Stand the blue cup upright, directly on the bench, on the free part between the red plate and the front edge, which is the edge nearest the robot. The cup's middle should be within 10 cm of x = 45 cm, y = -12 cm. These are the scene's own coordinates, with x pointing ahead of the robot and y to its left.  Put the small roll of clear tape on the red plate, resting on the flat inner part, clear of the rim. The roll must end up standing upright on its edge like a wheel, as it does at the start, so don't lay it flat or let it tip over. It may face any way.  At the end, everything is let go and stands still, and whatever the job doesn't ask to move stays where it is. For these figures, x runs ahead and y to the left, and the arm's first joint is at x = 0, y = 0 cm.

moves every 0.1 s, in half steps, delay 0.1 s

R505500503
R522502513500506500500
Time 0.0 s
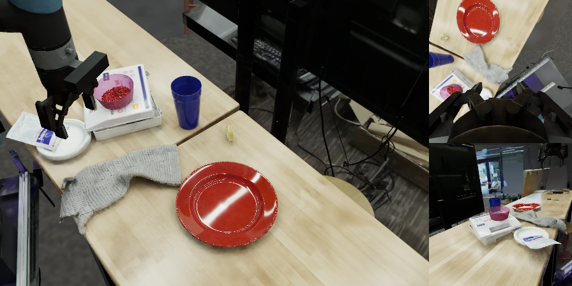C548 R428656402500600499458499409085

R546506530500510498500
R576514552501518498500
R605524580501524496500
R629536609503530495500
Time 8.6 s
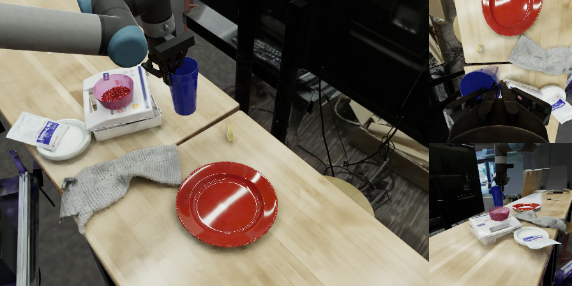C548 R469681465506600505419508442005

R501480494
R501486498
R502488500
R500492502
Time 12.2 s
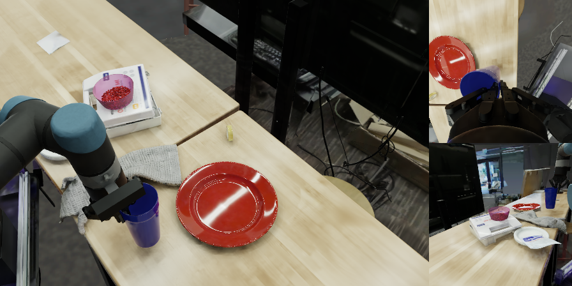C548 R449694370508600505419509442005

hold
R502506501
R502512500
R502518500
R500522500
R500522500
R498522500
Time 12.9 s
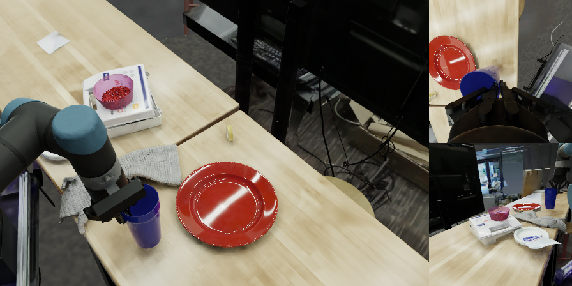C548 R450696370508600505419510442005

R498520500
R498520500
R500518500
R500518500
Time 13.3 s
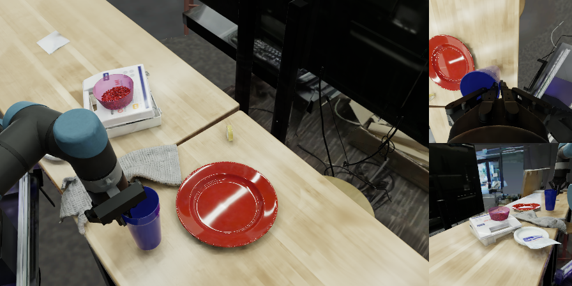C548 R450698370508600505419510442005

R500516500
R500514500
R498514500
R498512500
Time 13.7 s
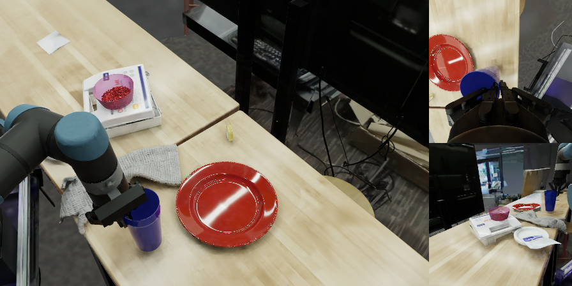C548 R450699370508600505419510442005

R498512500
R498512500
R500512500
R500512500
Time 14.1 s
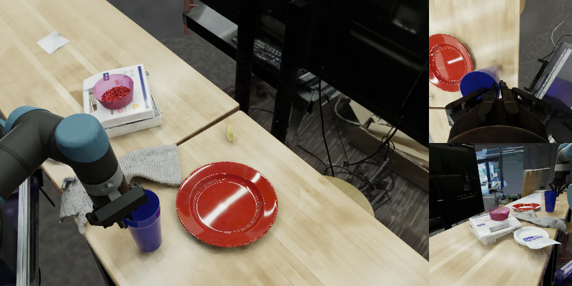C548 R450700370508600505419510442005

R500512500
R498512500
R498512500
R498510500
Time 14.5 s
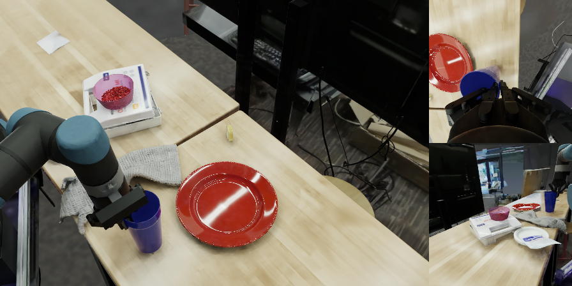C548 R450701370508600505419510442005

R498508500
R500506500
R500506500
R500504500
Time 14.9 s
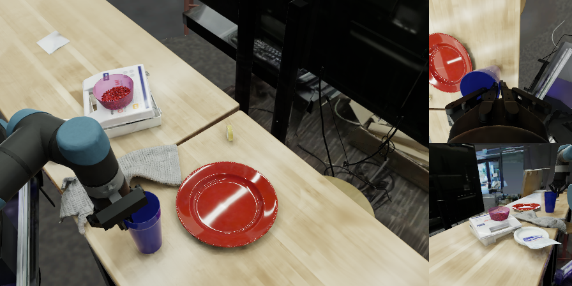C548 R450702370508600505419509442005

hold
hold
hold
hold
R498500500500500500531
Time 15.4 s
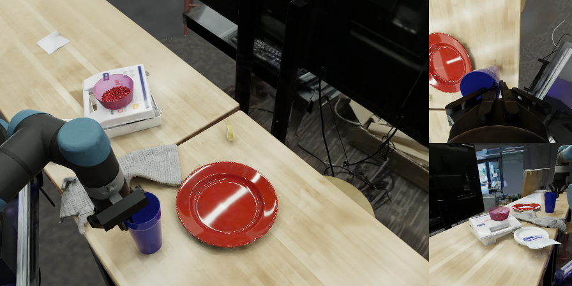C548 R450703370508600505419509442005

R498500500500500500531
R498500500500500500531
R498500500500500500531
R500500500500500500523
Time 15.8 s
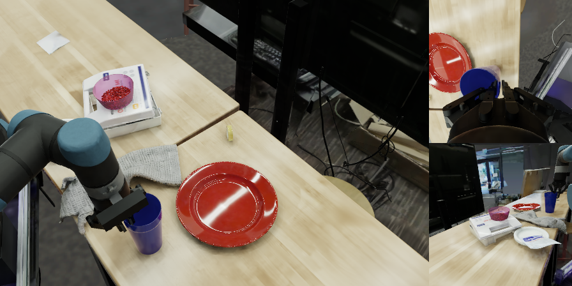C548 R449703370508600505419509442027

R500498500500500500508
hold
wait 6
R502464500
R502430500
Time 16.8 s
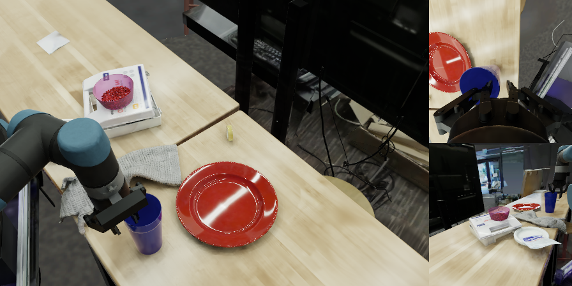C548 R449702370507600506419509442036

R513402520494500510500
R526386541488500517500
R524408540488500517500
R518436533489500513500
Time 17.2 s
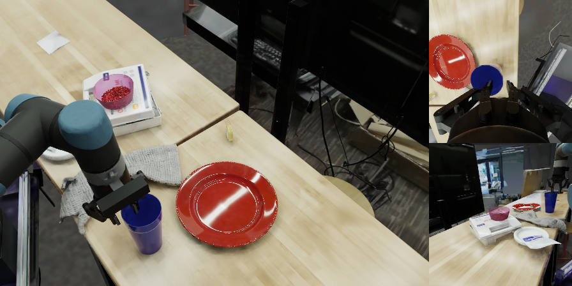C548 R451691373503600503419505442036

R511464520494500508500
R506484509497500505500
R503494503
hold
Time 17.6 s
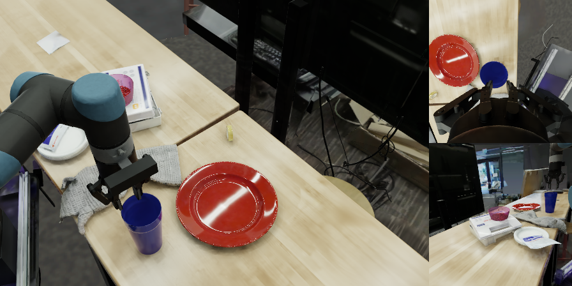C548 R453686375500600500419500441036

hold
hold
hold
hold
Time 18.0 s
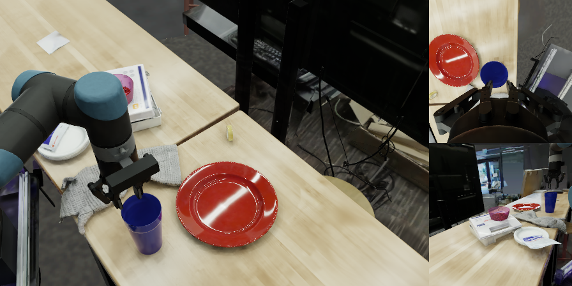C548 R453686375500600500419500441036

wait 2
R505502503
R519500510500504500500
R542500523500508500500
R571498541500514500500
R601500560500518500500
R629506584500524500500
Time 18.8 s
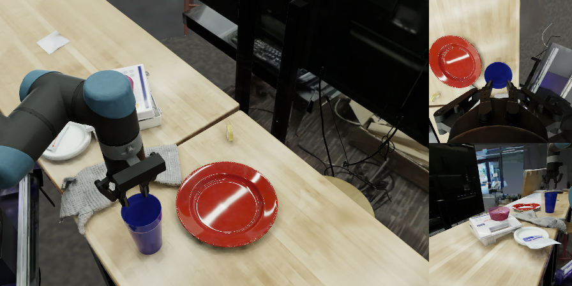C548 R458686378499600500417500445036

R650514610500528498500
R666524637500534498500
R673538667500536498500
R673554693500538500500
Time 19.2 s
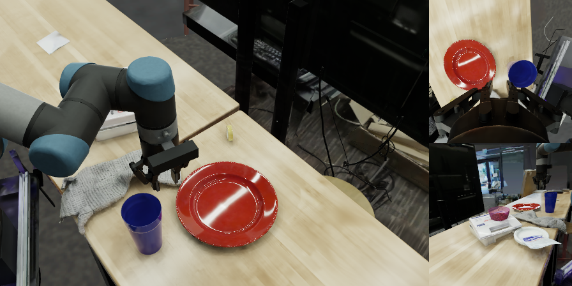C548 R477688392500600500411500455036

R632546658500530500500
R624558676500530500500
R616570693500532500500
R611584718500534500500
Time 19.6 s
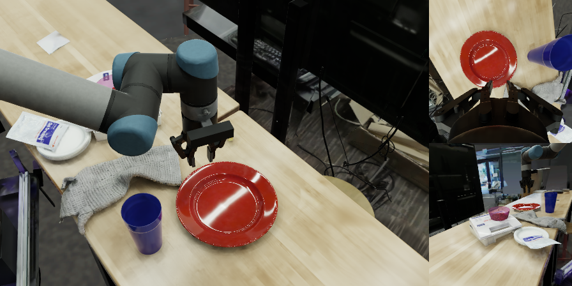C548 R494695412499600500405500468036

R583570678500526500500
R571578689500526500500
R559582689500526500500
R549588696500526500500
